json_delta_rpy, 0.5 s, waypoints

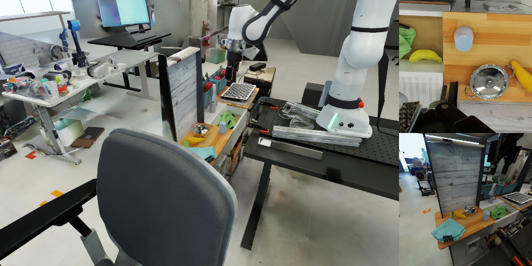R 496 41 333, 6 1 -100, -10 99 0, 74. Camera 141 1069 756, 38 -73 -56, -89 -46 0

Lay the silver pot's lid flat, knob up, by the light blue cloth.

{"arm": {"position": {"x": 112.2, "y": 36.5, "z": -177.5}, "rotation": {"roll": 0.5, "pitch": -3.5, "yaw": 7.8}, "grip": 0.58}}
